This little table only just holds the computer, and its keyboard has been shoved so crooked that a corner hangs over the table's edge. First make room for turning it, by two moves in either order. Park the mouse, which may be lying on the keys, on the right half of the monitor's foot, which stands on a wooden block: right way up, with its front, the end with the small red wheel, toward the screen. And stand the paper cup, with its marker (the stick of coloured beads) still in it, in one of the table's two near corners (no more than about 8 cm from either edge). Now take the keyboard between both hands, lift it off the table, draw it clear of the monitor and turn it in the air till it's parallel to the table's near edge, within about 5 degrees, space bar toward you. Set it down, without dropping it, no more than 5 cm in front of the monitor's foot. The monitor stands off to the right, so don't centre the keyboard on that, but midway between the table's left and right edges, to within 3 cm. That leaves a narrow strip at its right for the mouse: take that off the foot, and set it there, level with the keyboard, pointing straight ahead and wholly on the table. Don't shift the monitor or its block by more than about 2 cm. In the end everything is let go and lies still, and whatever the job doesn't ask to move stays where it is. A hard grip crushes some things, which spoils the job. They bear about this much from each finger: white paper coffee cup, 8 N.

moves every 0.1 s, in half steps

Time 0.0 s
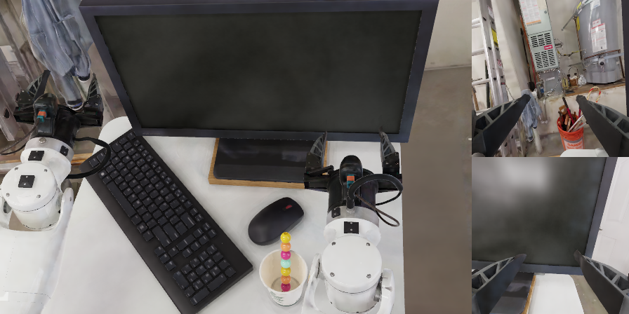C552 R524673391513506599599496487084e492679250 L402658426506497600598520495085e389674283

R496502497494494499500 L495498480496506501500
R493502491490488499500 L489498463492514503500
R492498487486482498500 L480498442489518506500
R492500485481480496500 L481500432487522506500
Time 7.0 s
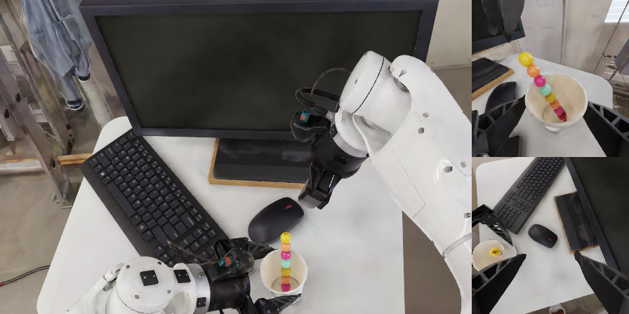C552 R504682372462591517540500592084e550630285 L493702339577556531536503407080e385677267

L502498498500502498495
L502498498500500498495
L500500500500500500495
L500498500500500500495
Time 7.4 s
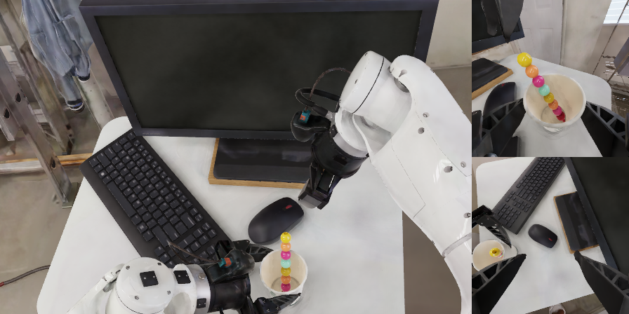C552 R504682372462591517540500592084e550630285 L493702339577556531535502406074e385677267

L500498502500500500495
L500498502500500500495
L500498502500500500495
L500500500500500500495
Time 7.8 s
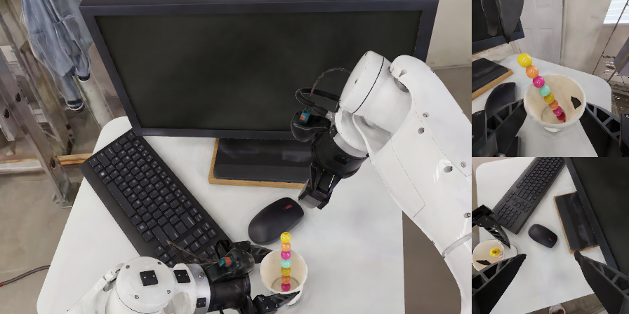C552 R504682372462591517540500592084e550630285 L493702339577556530535502406067e385677267

hold
hold
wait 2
L500488500
L500474500
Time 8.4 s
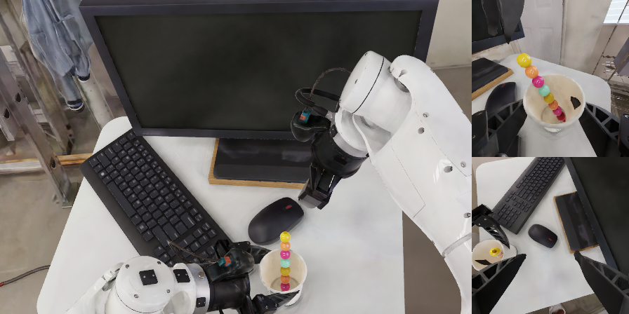C552 R504682372462591517540500592084e550630285 L493701339577556530536502407066e385677267

L502464500
L502464502
L502478502
L502492502
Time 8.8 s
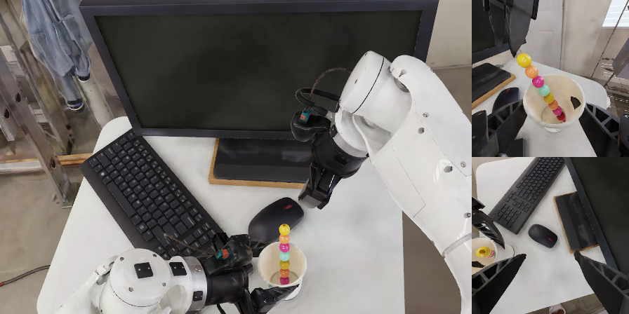C552 R504682372462591517540500592084e550630285 L493696339577556531535502407066e385676268

hold
hold
R498502500499496496500 L478496499
R494502499501492492500 L456492500
R488504498502488488500 L436492503
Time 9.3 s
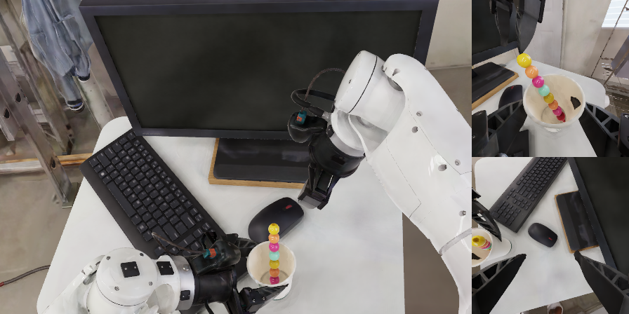C552 R503683372465592516537498593084e550629286 L487695339577556530535502406066e380676267

R488504498502484484500 L430490501
R486504498500484486500e498470516 L434492503
R486502498502484486500e498468516 L432494503
R492504499504484483500 L428494502
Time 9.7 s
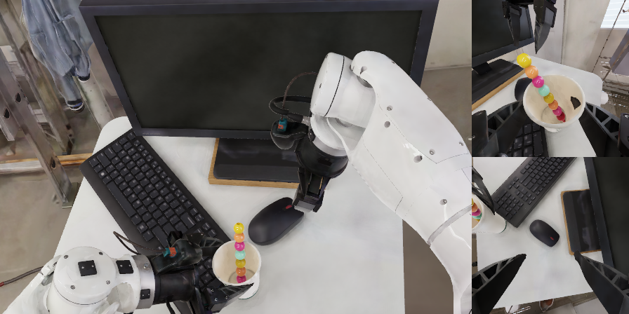C552 R501684371473595514527493596084e549625289 L474693340578555530535502406066e370673264

R490504499502484486500 L432496501
R487504496500484486500 L434498501
R486504498502484484500e492472519 L430500501
R486504498502484486500e492468517 L432502503
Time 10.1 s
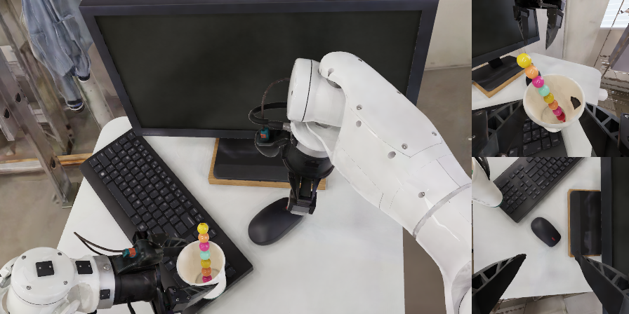C552 R498685371481597513516490598084e547622292 L460692340578555530535502406066e361669260

R490504499502484484500 L430502501
R490504499502484484500 L427502500
R486504498502484484500 L432504501
R488506498502484484500 L432504501
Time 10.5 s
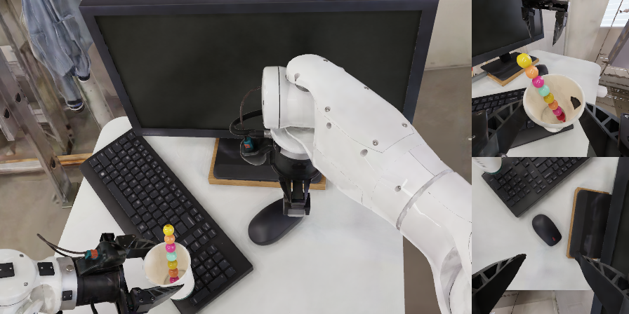C552 R497686371491599513504487599084e545618296 L446692340578555530535502406066e353664256

R485508496502482484500e488470518 L427502500
R488506498502484486500e488466518 L432504501
R492504499502484484500 L430506501
R490506499502482484500 L426508502
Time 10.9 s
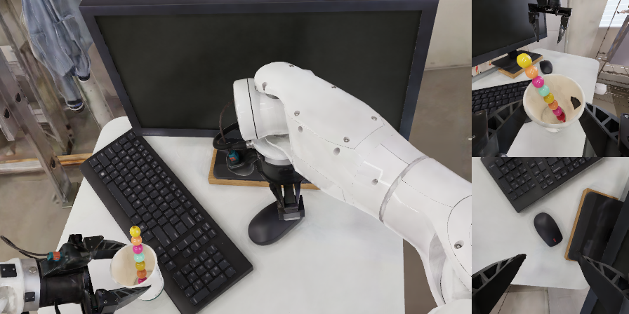C552 R494688370500599514492486599084e542614299 L433691341578555530535502406066e346658251

R488508498502484486500 L432510501
R488508498502484484500 L432510501
R488510498502482482500e479470521 L428508502
R486508498502484486500e480466519 L434510503
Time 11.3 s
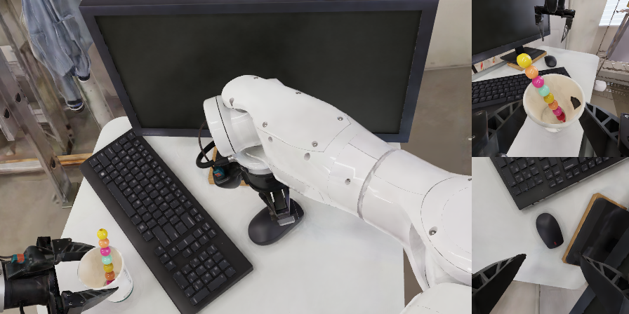C552 R491690370509598515479487597084e539611303 L420692341578555530535502406066e342653248

R492506499502484484500 L434510501
R490508497502482482500 L428510502
R488508498502484486500 L436510503
R488510498502486486500 L438510502
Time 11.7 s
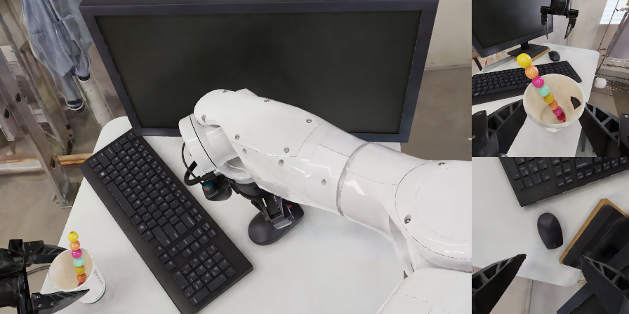C552 R489691369517597518468488594084e535608306 L407693342578555530535502406066e340650245

R490510499502484484500e472474518 L437510500
R490510497502484486500e470470518 L440510502
R498502502503492490500 L464506501
R496506499501492490500 L474512501
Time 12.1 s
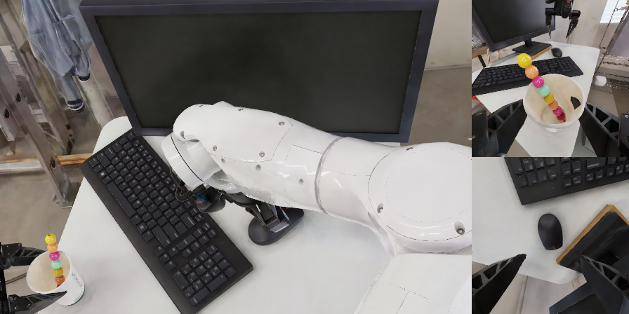C552 R488693369523595521459490591084e530604309 L398694342577555531535502406066e339648245

R492508499500488488500 L474516499
R492508499500486486500 L474516499
R494506501501490490500e475480511 L480512501
R494506501503490490500e475478511 L488514500
